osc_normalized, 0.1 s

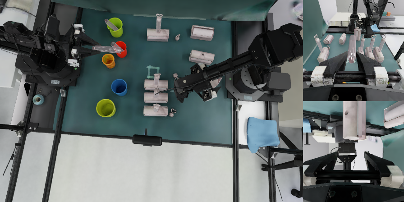R -52 -267 156, 34 -78 -52, 92 40 0, 65. L 0 212 260, 1 -99 -15, -100 -1 0, 19. Camera -315 -9 901, 20 1 -98, 8 -100 1

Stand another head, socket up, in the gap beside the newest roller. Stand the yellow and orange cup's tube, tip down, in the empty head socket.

[-0.028, 0.012, -0.015, -0.003, -0.002, 0.111, -1.00, 0.000, 0.000, 0.000, 0.000, 0.000, 0.000, 1.00]
